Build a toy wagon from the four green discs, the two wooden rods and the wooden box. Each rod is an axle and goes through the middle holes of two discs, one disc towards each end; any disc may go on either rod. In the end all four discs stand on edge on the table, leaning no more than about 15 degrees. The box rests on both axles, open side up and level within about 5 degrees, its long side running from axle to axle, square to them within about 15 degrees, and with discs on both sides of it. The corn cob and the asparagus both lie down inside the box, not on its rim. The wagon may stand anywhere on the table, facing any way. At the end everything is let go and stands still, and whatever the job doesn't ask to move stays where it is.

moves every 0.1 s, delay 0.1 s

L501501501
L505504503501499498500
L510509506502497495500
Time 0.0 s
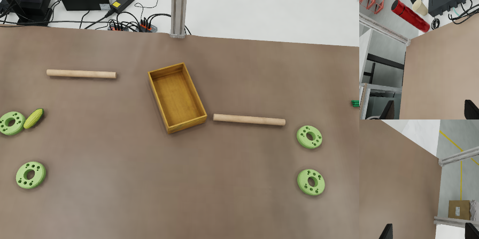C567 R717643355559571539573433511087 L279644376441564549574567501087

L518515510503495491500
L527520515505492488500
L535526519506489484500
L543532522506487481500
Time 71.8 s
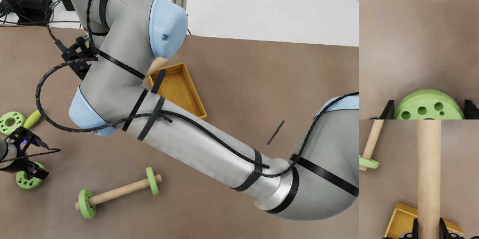C567 R471634330500600500434500575027 L385709289500600500588500452087

L498501499500500500474
hold
L498498499500500501477
L498498499499500501477
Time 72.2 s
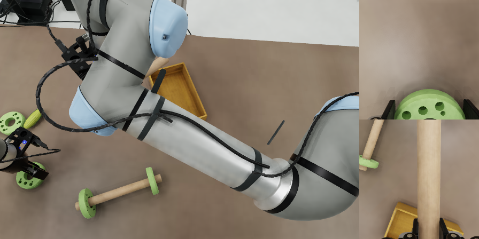C567 R471634330500600500434500575027 L384709289501600500588500452085

L499495499499500501477
L499492500
L504481501503501497490
L508470503507501495490
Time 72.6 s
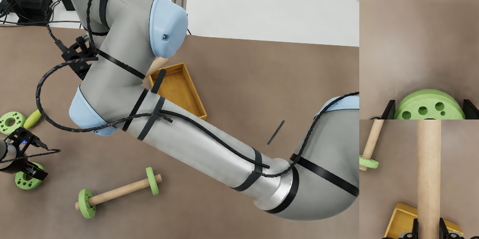C567 R471634330500600500434500575027 L384709289500600500588500452085

L518460506513503490490
L527454509519504486490
L536450511522505482490
L542448511525505480490
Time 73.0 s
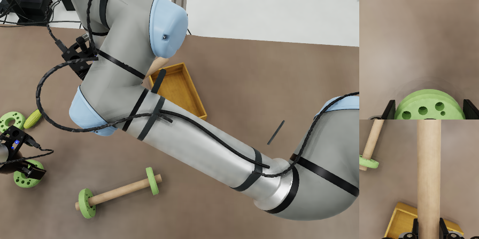C567 R471634330500600500434500575027 L387701290507599509587499450085

L545447511526505479490
L546446511527505479490
L547446511527506479490
L547446511527506478490
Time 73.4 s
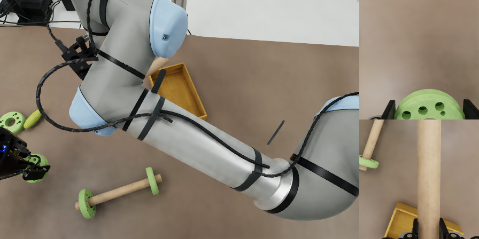C567 R471634330500600500434500575027 L397689293524593529584495446085

L547445511527506478490
L547445511527506478490
L546445511527506478490
L546445511527506479490
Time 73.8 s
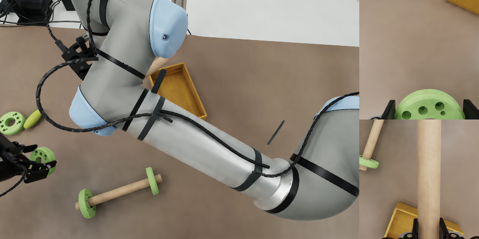C567 R471634330500600500434500575027 L408677295541578546580493440085

L545446511527506479490
L545447511527505479490
L545446511527505479490
L545446511527505479490
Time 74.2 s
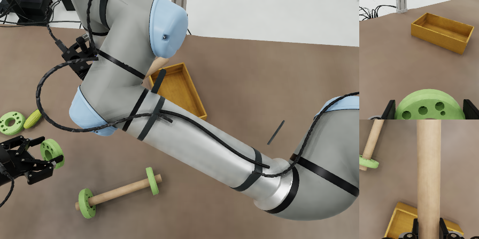C567 R471634330500600500434500575027 L419664298556558559575493434085

L545446510527506479490
L545446510527506479490
L542450509527506479490
L539453509527506479490
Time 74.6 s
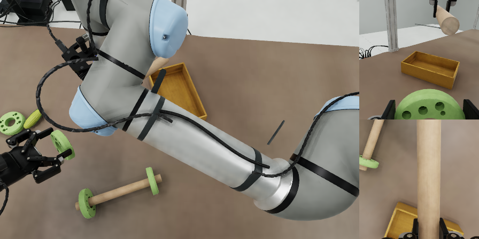C567 R471634330500600500434500575027 L430651300568533566571496430085

L531462507523505481490
L524470505520504483490
L516480503514503488490
L509487502509501493490
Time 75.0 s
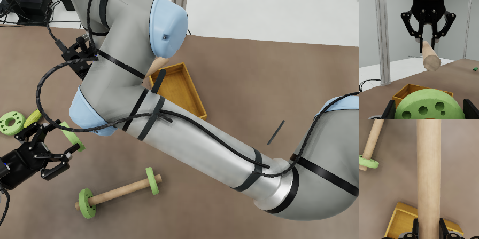C567 R471634330500600500434500575027 L438642302574508567567499426085

L505493501505501496490
L503496501503500498490
L502498501
L502499501
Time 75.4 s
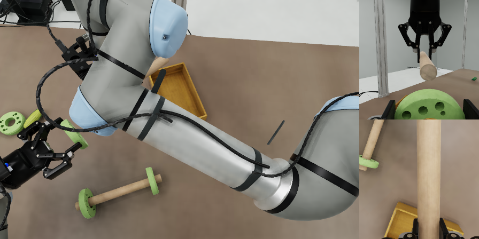C567 R471634330500600500434500575027 L440640302575501566566500425085

L501499500
hold
hold
hold
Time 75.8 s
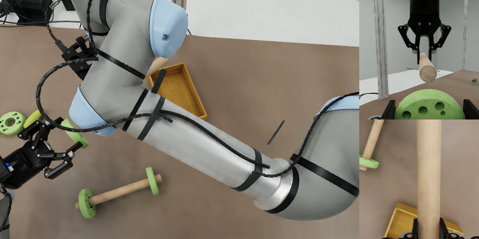C567 R471634330500600500434500575027 L440639302575500566566500425085

hold
L503485502
L506469505
L511456510
L515448514
L513458513
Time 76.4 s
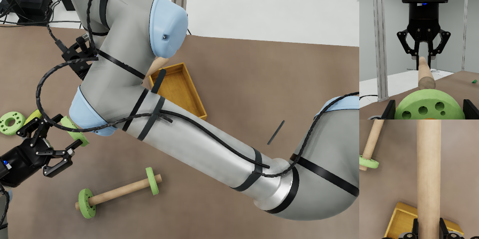C567 R471634330500600500434500575027 L442634303575500566566500425085

L509470509
L505482506
L503490503
L501495502
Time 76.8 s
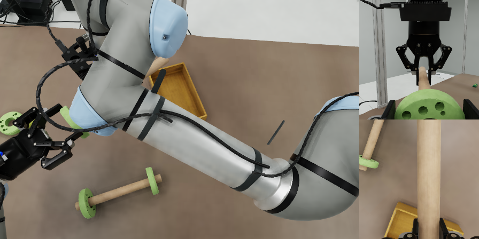C567 R471634330500600500434500575027 L444626306575500566566500425085

L500497501
L500498501
hold
hold
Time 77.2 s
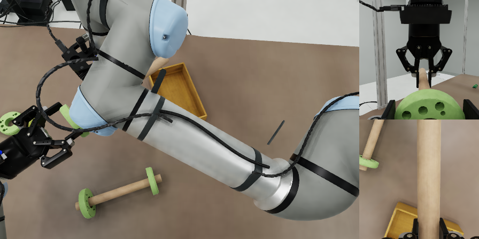C567 R471634330500600500434500575027 L445625306575500566566500425085

hold
L501501501
hold
L502501502
L502501502
L502502503
L503502503
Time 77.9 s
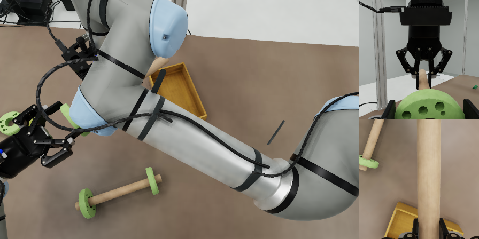C567 R471634330500600500434500575027 L445625306575499566566500425085

L503502503
L503502503
L503502503
L503503503
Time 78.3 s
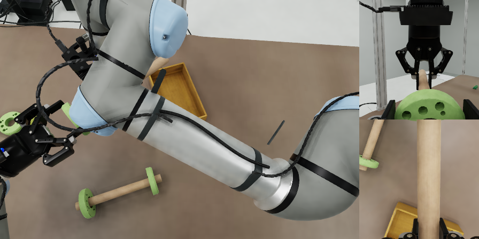C567 R471634330500600500434500575027 L446624307575499566566500425085

L502503503
L502503503
L502502503
L501502502
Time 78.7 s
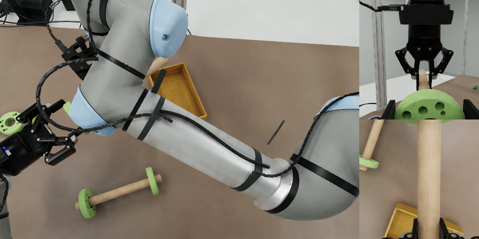C567 R471634330500600500434500575027 L447625308575499566566500425085

L501502501
L500502501
L500502500
L500502500
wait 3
L504501503
L508500507
L512500510
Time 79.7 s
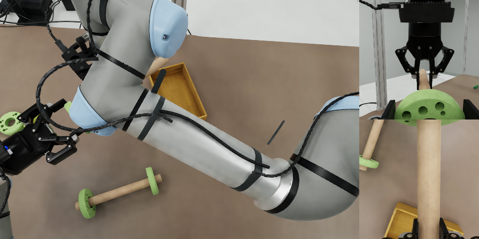C567 R471634330500600500434500575027 L447625308575500567567500425085

L514500513
L514500513
L513500513
L510500510
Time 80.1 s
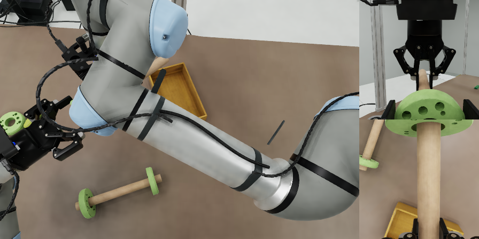C567 R471634330500600500434500575027 L450625311575500566566500425085

L508500508
L505499506
L504499504
L502499503499500500514
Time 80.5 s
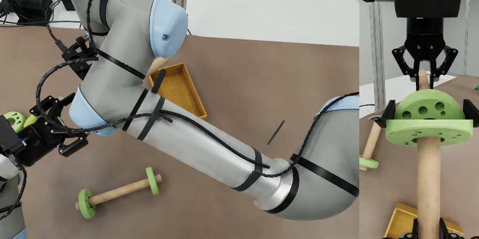C567 R471634330500600500434500575027 L452626313575500566566500425085

L501499502
hold
hold
hold
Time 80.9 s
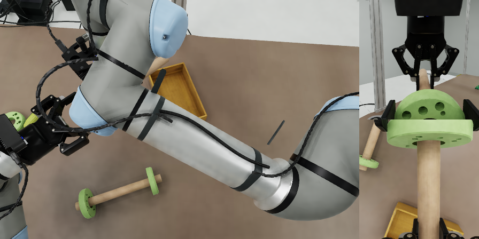C567 R471634330500600500434500575027 L453626313575501567567500425086

L500498500
L497495497
L493491494
L482481489
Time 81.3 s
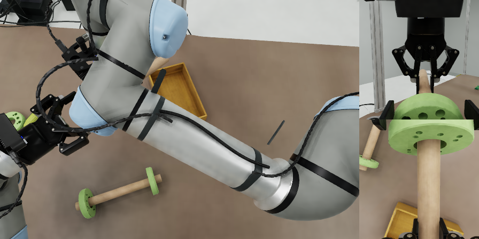C567 R471634330500600500434500575027 L453625313575501566566499425087

L471471485
L460463490
L452458495
L447457503
